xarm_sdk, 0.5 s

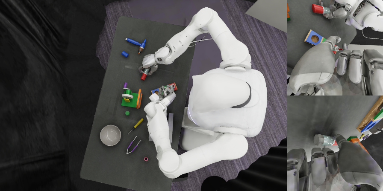R 445 -206 15, 11 34 -93, -96 28 -1, 26, tips -50 -72 198, -49 -107 196, -28 -72 101, -7 -73 95, 13 -82 86. L 304 -97 136, 24 -91 -33, -95 -29 11, 18, tips -45 76 193, -44 102 192, -26 75 101, -7 77 96, 12 80 85. Camera 393 244 1402, 3 -20 -98, -99 -14 0
right.set_servo_cartesian([444.7, -206.3, 14.6, -179.3, 20.9, -105.8])
right.set_gripper_position(233)
right.move_thumb(-49.6, -71.9, 197.7)
right.move_index(-48.9, -107.3, 196.0)
right.move_middle(-28.0, -72.0, 101.2)
right.move_ring(-7.2, -72.9, 95.0)
right.move_little(13.4, -81.5, 86.3)
left.set_servo_cartesian([303.8, -96.5, 136.2, 161.2, -69.7, -55.1])
left.set_gripper_position(160)
left.move_thumb(-45.3, 76.1, 192.9)
left.move_index(-44.5, 102.0, 192.3)
left.move_middle(-25.8, 75.1, 101.0)
left.move_ring(-6.8, 77.5, 96.2)
left.move_little(12.5, 80.1, 85.4)

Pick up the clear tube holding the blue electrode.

right.set_servo_cartesian([444.3, -205.7, 13.5, -179.4, 20.8, -105.8])
right.set_gripper_position(396)
right.move_thumb(-50.7, -69.8, 198.4)
right.move_index(-49.4, -108.7, 196.5)
left.set_servo_cartesian([303.6, -96.7, 136.2, 161.1, -69.8, -55.1])
left.set_gripper_position(177)
left.move_thumb(-45.0, 76.8, 192.6)
left.move_index(-44.4, 101.7, 192.2)
left.move_middle(-25.8, 75.1, 101.1)
